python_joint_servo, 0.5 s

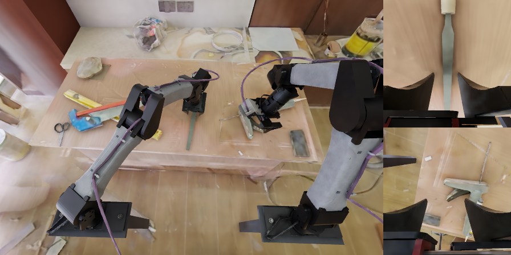R joints 4 121 79 -55 -21 -106, 358 -259 128, -13 35 -93, 95 32 -1, 85. L joints -33 166 136 -41 -9 -24, 481 13 18, 35 -4 -94, -13 -99 -1, 54. Camera -29 2 759, 49 2 -87, 2 -100 -1
right.servo_j([0.065, 2.117, 1.386, -0.955, -0.366, -1.849])
right.gripper.move(0.085)
left.servo_j([-0.577, 2.905, 2.377, -0.722, -0.162, -0.420])
left.gripper.move(0.054)

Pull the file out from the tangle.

right.gripper.move(0.086)
left.servo_j([-0.585, 2.909, 2.365, -0.700, -0.162, -0.417])
left.gripper.move(0.052)
